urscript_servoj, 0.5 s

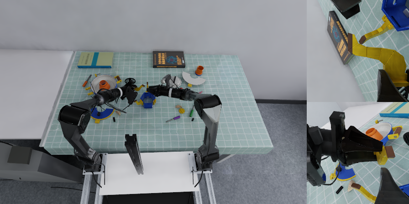R joints 15 118 -63 -70 -60 69, 397 -3 157, 32 93 -21, 78 -38 -49, 28. L joints -19 99 -53 70 -20 43, 416 97 137, 65 -53 -54, -31 47 -83, 25. Camera -194 -8 968, 52 -2 -85, -1 -100 2
servoj([0.2595, 2.0614, -1.1053, -1.2278, -1.0445, 1.2032]) # right
rq_move(184) # right
servoj([-0.3286, 1.7195, -0.9184, 1.2241, -0.3543, 0.7553]) # left
rq_move(191) # left

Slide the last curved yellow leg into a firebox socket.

servoj([0.3047, 2.1211, -1.1544, -1.1858, -1.0489, 1.1748]) # right
rq_move(185) # right
servoj([-0.3269, 1.7266, -0.9293, 1.2276, -0.3703, 0.7482]) # left
rq_move(255) # left
